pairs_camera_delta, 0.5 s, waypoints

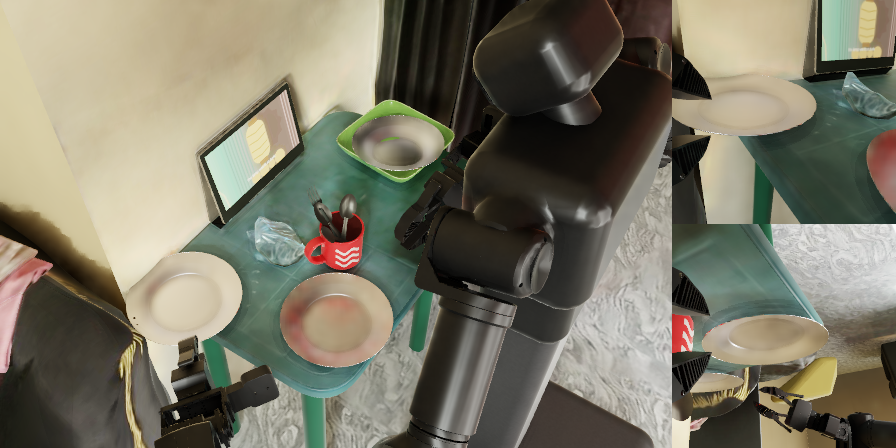R 132 28 1389, -68 73 -9, -41 -48 -77, 29. L -244 218 1243, -21 -36 91, 25 88 40, 29. Camera 1138, 0 -66 -75

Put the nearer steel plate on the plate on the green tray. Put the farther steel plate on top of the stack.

R: position x=-38 y=+46 z=-9 rotation rx=+7.9 ry=-9.5 rz=-5.8 grip=-1 | L: position x=-14 y=+2 z=+9 rotation rx=-3.2 ry=-1.0 rz=+10.3 grip=-1
